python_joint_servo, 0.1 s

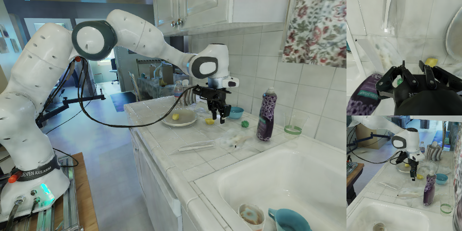R joints -10 42 -4 -76 4 123 -9, 741 -160 276, 8 -1 -100, 8 100 0, 52. Camera 165 -692 630, 47 79 -39, 84 -53 -6
arm.servo_j([-0.169, 0.726, -0.068, -1.332, 0.072, 2.140, -0.164])
arm.gripper.move(0.052)

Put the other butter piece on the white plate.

arm.servo_j([-0.090, 0.729, -0.098, -1.305, 0.073, 2.107, 0.084])
